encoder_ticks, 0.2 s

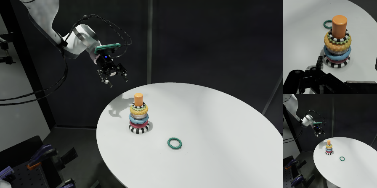R joints 19 27 8 -104 -50 96 -40, 565 66 204, -1 -81 -59, -100 1 -1, 87. Camera 193 -485 512, 60 64 -49, 72 -69 -2
2264,2359,2136,865,1475,3135,1598,87

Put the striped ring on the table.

2265,2359,2134,853,1448,3147,1585,87
